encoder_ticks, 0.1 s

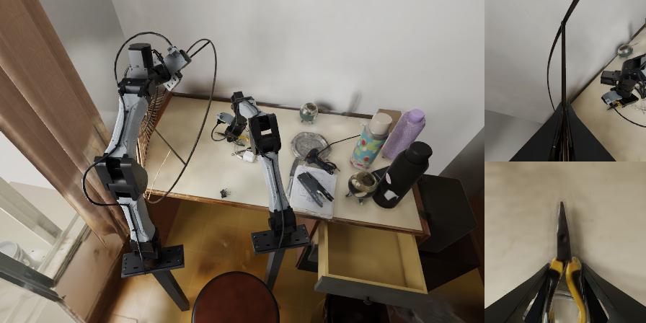R joints 6 143 122 -56 -16 -46, 528 -126 14, 20 29 -94, 81 -59 -1, 45. L joints -14 103 120 -34 22 45, 484 45 437, 77 -58 -26, -60 -52 -61, 6. Camera -388 -13 969, 62 -11 -78, -17 -98 0
2118,3670,3437,1414,1872,1528,45,1892,3215,3415,1662,2298,2565,6

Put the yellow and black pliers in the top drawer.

2118,3660,3476,1343,1879,1531,0,1896,3215,3409,1667,2308,2568,0
